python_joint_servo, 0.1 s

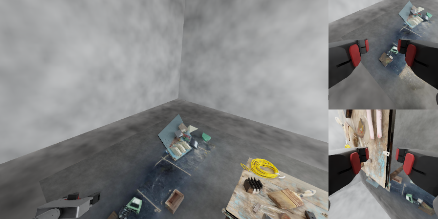R joints 91 -93 53 95 -45 -88 -13, 519 -508 10, 52 -47 -72, -53 49 -70, 106. L joints -82 -95 102 -102 20 50 -19, 702 437 -8, 74 4 -67, 2 -100 -3, 106. Torso joints 542. Base. Camera 121 1 824, 92 -2 -40, 0 -100 3
right.servo_j([1.595, -1.624, 0.928, 1.656, -0.788, -1.536, -0.234])
right.gripper.move(0.106)
left.servo_j([-1.437, -1.651, 1.788, -1.781, 0.354, 0.866, -0.338])
left.gripper.move(0.106)
torso.move(0.542)
base.move(0.000, 0.000, 0.000)

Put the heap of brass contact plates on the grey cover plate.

right.servo_j([1.594, -1.621, 0.928, 1.646, -0.789, -1.526, -0.225])
